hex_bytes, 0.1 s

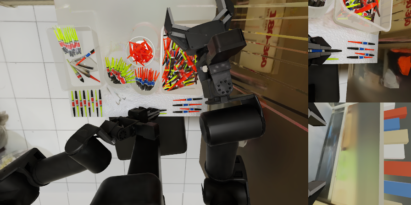R 82 419 129, -27 24 93, 96 0 28, 107. L 3 650 -218, 63 77 5, 8 -1 -100, 5. Camera 699, 0 96 -26, 100 0 0

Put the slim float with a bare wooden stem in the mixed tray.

80080080080080080000090976B7D47DA85E806FFF
